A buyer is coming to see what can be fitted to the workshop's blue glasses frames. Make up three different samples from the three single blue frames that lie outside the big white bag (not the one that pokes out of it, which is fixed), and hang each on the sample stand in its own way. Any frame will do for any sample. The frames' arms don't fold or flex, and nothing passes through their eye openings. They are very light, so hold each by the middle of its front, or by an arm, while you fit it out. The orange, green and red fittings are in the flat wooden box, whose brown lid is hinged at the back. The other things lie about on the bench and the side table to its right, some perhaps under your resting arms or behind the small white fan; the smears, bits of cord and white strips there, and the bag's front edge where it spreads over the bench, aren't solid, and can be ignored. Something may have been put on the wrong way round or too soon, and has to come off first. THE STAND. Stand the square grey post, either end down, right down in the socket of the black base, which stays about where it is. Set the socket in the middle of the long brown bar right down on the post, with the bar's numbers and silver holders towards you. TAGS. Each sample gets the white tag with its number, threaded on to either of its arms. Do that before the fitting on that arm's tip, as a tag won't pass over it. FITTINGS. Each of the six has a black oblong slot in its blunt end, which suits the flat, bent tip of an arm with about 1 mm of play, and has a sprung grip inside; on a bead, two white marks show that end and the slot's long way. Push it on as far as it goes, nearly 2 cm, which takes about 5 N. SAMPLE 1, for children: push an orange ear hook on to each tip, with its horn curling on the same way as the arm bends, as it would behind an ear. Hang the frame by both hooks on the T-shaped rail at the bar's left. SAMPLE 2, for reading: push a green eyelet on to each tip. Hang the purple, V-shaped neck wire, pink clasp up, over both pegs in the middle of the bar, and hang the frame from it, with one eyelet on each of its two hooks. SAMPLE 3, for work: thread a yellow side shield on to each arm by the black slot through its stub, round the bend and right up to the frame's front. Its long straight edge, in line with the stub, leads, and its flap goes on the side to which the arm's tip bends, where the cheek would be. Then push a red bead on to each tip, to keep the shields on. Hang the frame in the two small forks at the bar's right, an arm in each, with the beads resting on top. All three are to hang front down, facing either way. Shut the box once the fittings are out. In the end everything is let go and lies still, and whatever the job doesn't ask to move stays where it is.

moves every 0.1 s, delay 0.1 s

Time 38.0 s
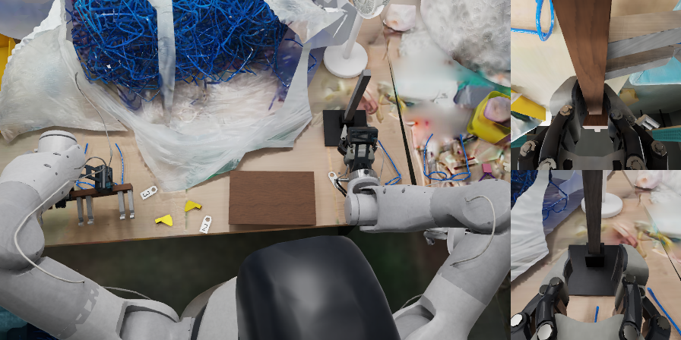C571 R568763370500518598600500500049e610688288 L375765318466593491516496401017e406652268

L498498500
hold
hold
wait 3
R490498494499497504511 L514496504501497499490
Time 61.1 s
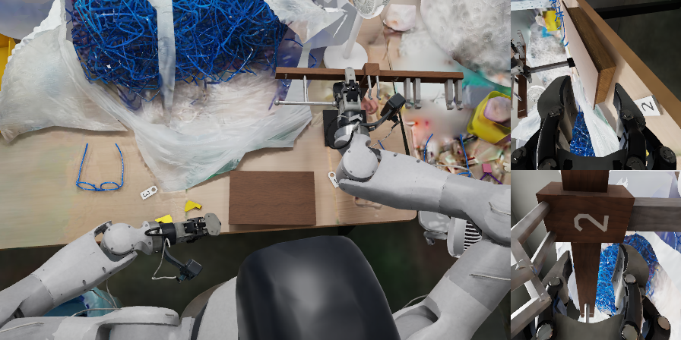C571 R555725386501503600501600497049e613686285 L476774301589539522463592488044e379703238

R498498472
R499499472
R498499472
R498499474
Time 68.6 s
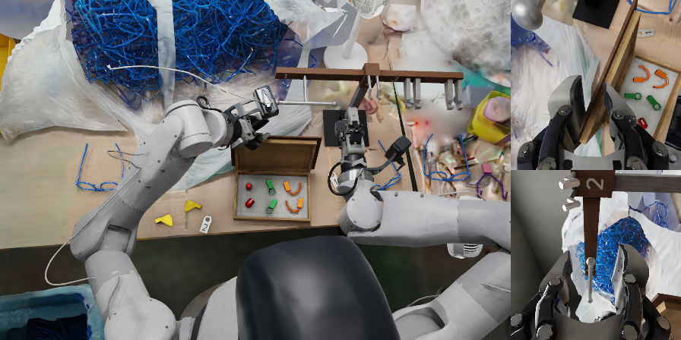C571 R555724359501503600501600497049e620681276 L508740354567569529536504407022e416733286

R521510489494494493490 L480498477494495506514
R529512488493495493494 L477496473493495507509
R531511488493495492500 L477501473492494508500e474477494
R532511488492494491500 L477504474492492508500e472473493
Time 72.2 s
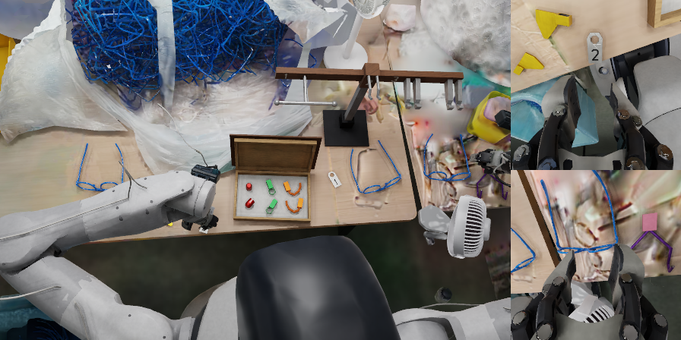C571 R648764343486591538595523480040e632674252 L465771303501600497596498470035e393695276

R527512505493493492500
R526512504493494492500 Le502489502
R515508503496497495500 Le502487502
R511506503497498496500 L498500501
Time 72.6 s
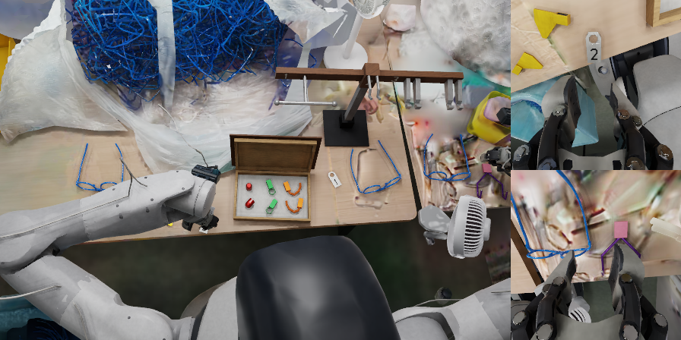C571 R658769345494596528599510487040e629678263 L466771303501600497595498470035e393693276

R512506503497497496500
R513506504497497496500
R511505503497498497500 Le502491502
R508504503498498497500 Le503489502
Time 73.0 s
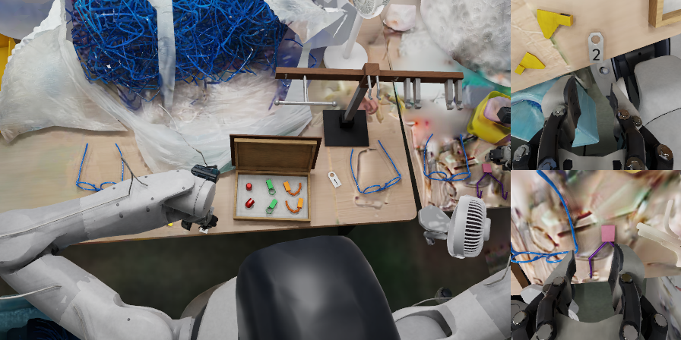C571 R663770346498597524599505491040e627681267 L465771303501600497595498470035e393691276

R506503502498498498500
R506503502
R506503502499499498500
R505503502
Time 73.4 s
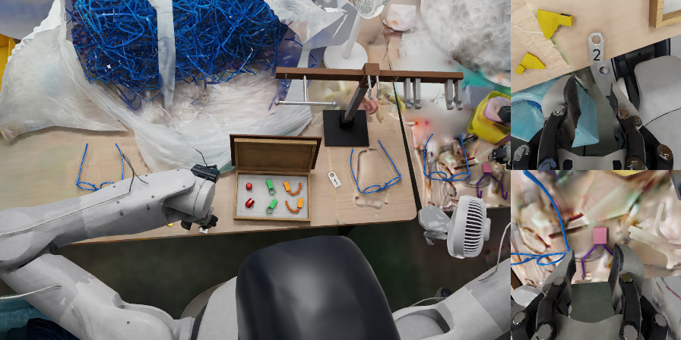C571 R666771347500598521600502493040e626683271 L465771303501600497595498470035e394689277

R505503502498498498500 Le503492502
R503502501 Le502492502
hold
hold
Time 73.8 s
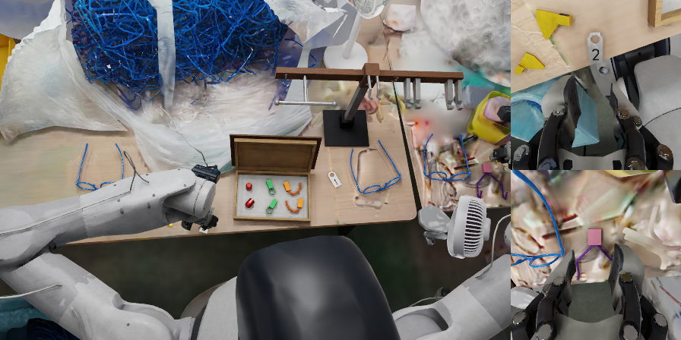C571 R667772347501598520600500495040e625685273 L465771303501600497595498470035e394687277

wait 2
R500513502
R501523502
R500525500500499500500
R500520500
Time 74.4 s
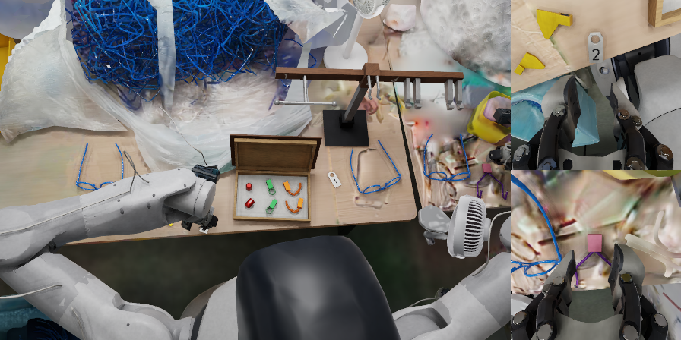C571 R667777348501598520600500495040e625688274 L465771303501600497595498470035e394687277

R501511499
R501509499
R501509500
R501511499
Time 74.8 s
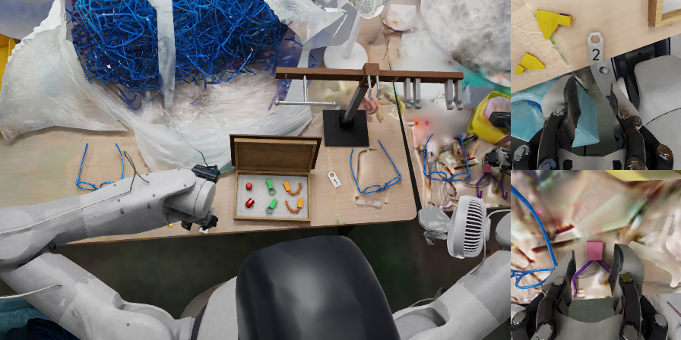C571 R667782349501598520600499495040e625690275 L465771303501600497595498470035e394687277

R501509500
R501506500
R500504500
R500503500
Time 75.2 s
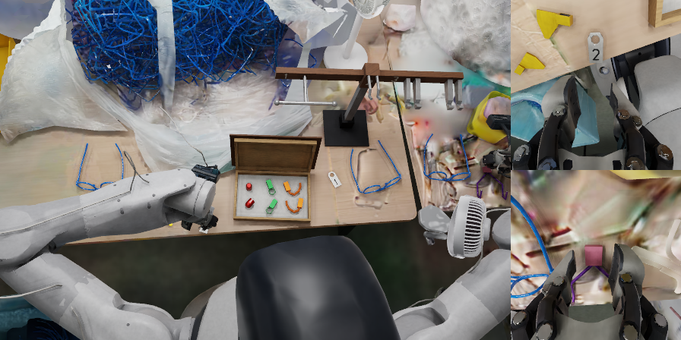C571 R667785348501598520600499495040e625693276 L465771303501600497595498470035e394687277

R500503500
R500503500
R500503500
R500503500
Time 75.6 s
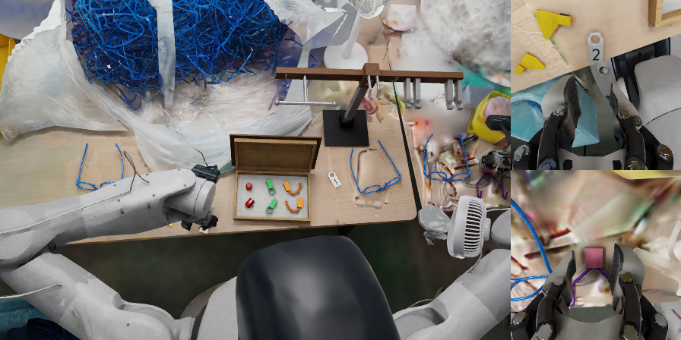C571 R667787348501598520600499495040e625693276 L465771303501600497595498470035e394687277

R500503500
R501503500
R501502500
hold
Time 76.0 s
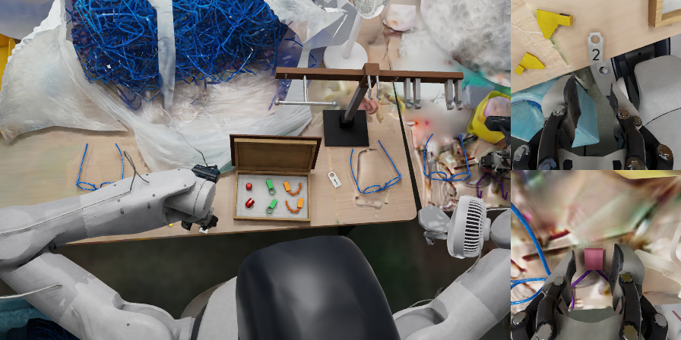C571 R667788348501598520600499495040e625694277 L465771303501600497595498470035e394687277

hold
hold
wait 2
R500501500500500500460
R500500500500500500460
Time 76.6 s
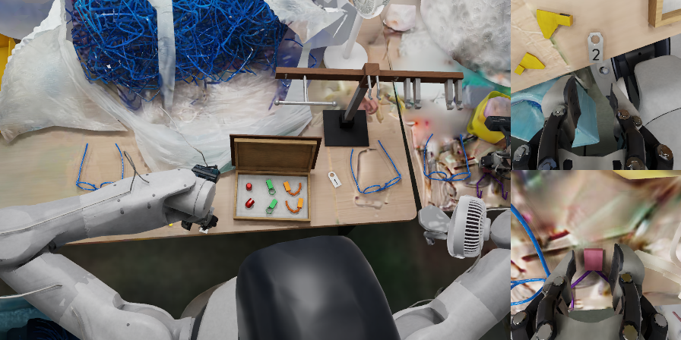C571 R667788348501598520600500495034e625694277 L465771303501600497595498470035e394687277

R500500500500500500473
R500500500500500500480
R500500500500500500480
R500500500500500500480
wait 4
R500476500
R500452500
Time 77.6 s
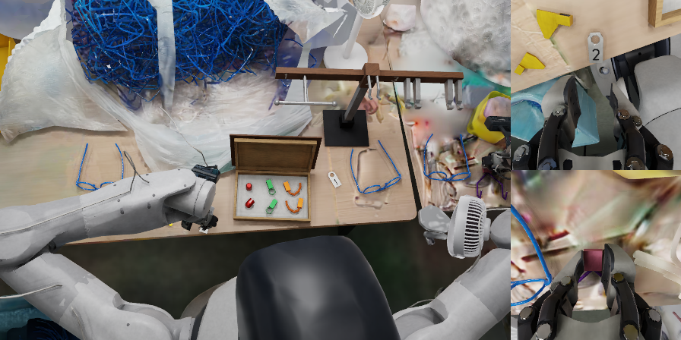C571 R667787348501598520600500495021e625692276 L465771303501600497595498470035e394687277

R496444503508500499490
R489451504513500499490
R479460500516499501490
R475465502519499500490e516475445
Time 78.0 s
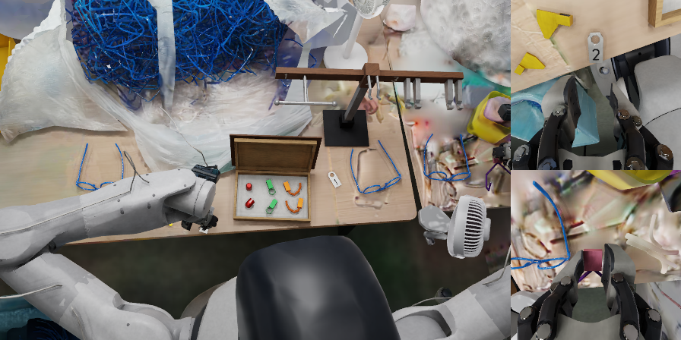C571 R664767350502595532600499495021e628679265 L465771303501600497595498470035e394687277

R470469500519500501490e515484444
R465467503520499502490
R465467502520499501490
R465469501519500500490
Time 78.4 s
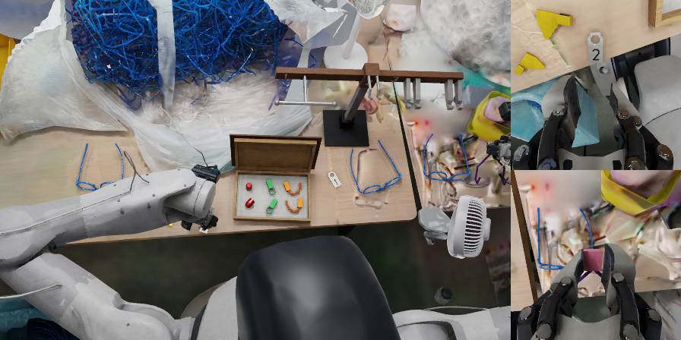C571 R653754351502582558600501495021e632672245 L465771303501600497595498470035e394687277

R463470501519499500490
R461469501519499500490
R459470500518500500490
R457470500518499500490e503507474
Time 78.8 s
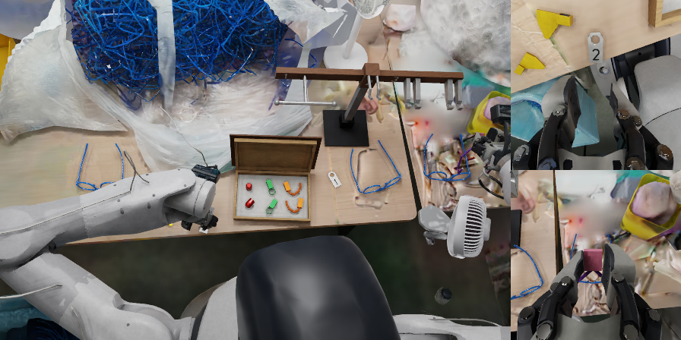C571 R639741353502562579600502495021e633670231 L465771303501600497595498470035e394687277

R456470501519499500490e505511479
R453470502519499501490
R450471501519499500490
R449470501519499500490
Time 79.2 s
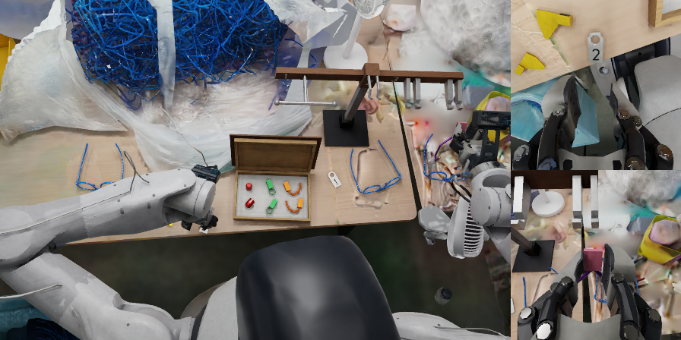C571 R622728354503537593600503495021e635674224 L465771303501600497595498470035e394687277

R446470502518498500490
R446470503519498500490
R453477502515498500490
R460483501511498500490
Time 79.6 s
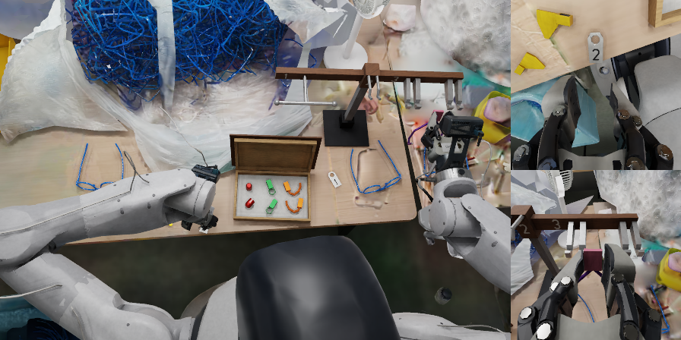C571 R602716355503511599600504497021e639684228 L465771303501600497595498470035e394687277

R465482501511499500490
R476490500507499501490e504522517
R475491500507499501490e500510521
R470486501510500500490
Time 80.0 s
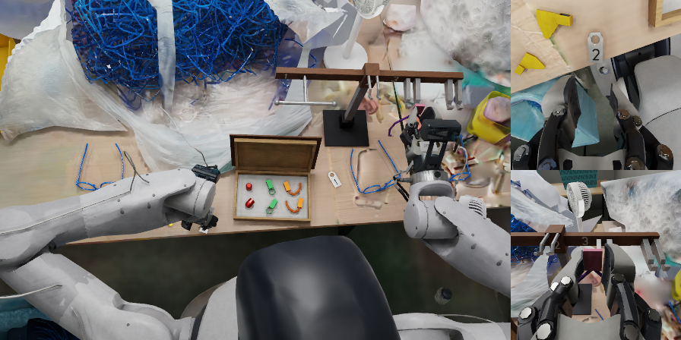C571 R591710355502498600600504498021e642694235 L465771303501600497595498470035e394687277

R463487501510498500490
R473494501505498499490
R475494504504499499490
R474490506507499499490
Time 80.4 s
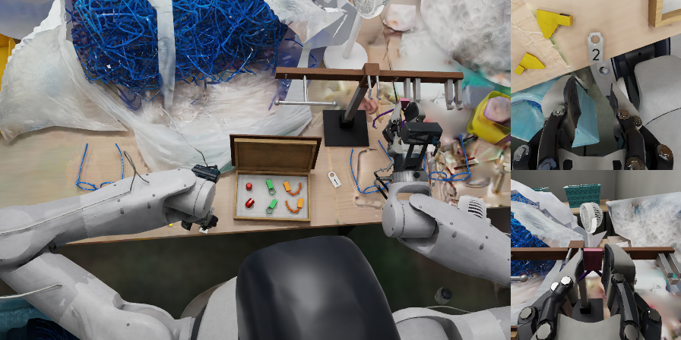C571 R580704356503485599600505498021e639691249 L465771303501600497595498470035e394687277

R473491506507499499490
R480495505504500500490e486488527
R487497503e489485516
R494499507
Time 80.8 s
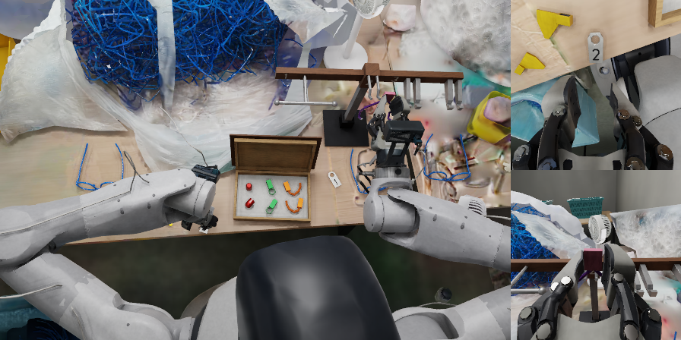C571 R572700358503477597600506498021e634688260 L465771303501600497595498470035e394687277

R499501510
R500502510
R499501508e491486507
R499501507e489483507
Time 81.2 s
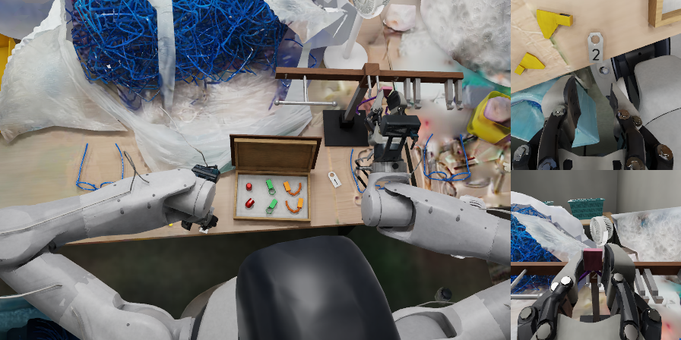C571 R571701361503477597600505499021e632685263 L465771303501600497595498470035e394687277

R499499506
R500500506
R500500506
R499501505501500499490e490486505
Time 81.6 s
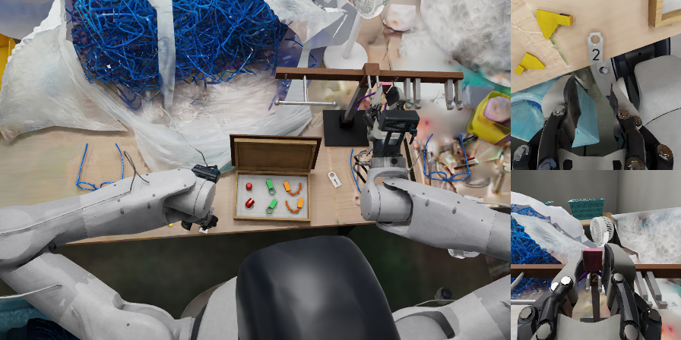C571 R571700363502476597600505499021e629681265 L465771303501600497595498470035e394687277

R499501503e491487504
hold
hold
hold
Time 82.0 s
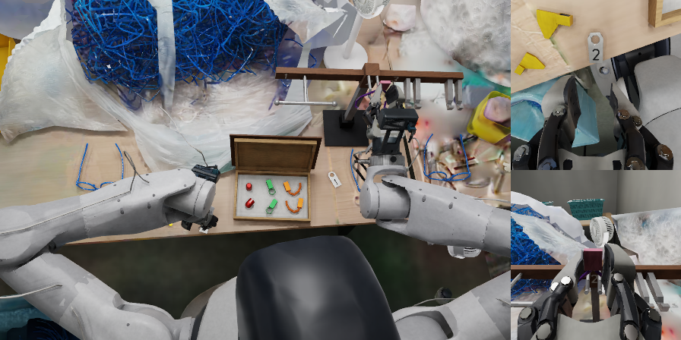C571 R571701365502476597600505499021e627678266 L465771303501600497595498470035e394687277

hold
R499504504500499499490
R498508508
R499511508498500499490
R499508505e492491505
R500506503e492490504
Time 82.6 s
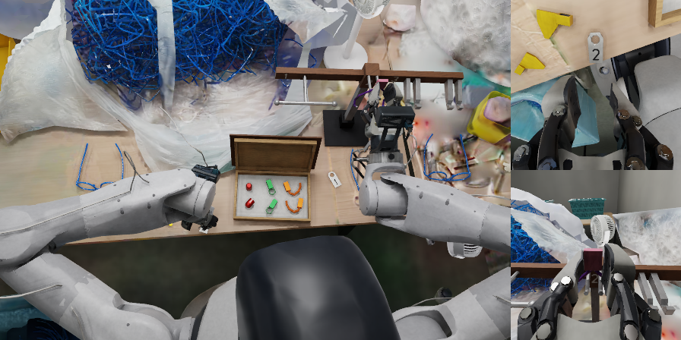C571 R570703367501476597600504499021e625678268 L465771303501600497595498470035e394687277

R500505502
R500506502500500499490
R500506502
R500506501
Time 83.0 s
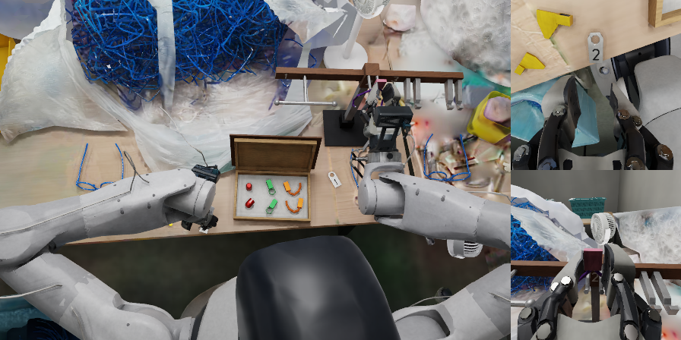C571 R570705368501476597600503500021e623676270 L465771303501600497595498470035e394687277

R500506500
R499507500e496497503
R499505500e496496502
R500503500
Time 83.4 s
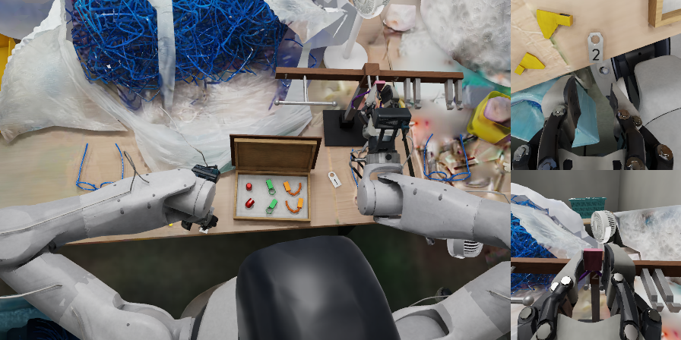C571 R570707368501476597600503500021e622676271 L465771303501600497595498470035e394687277

hold
hold
R501501499499500500520
R501501499499500500520
R500504485500500500516
